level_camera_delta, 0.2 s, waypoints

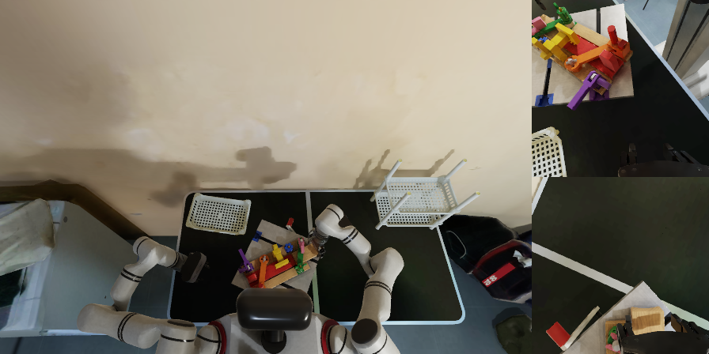R 200 1200 357, -1 100 0, 44 0 -90, 61. L -242 1176 254, 33 94 0, -45 16 -88, 43. Camera 1329, 0 87 50, 100 0 0

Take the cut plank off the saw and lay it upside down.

R499502500500500500501 L498501501501499500499
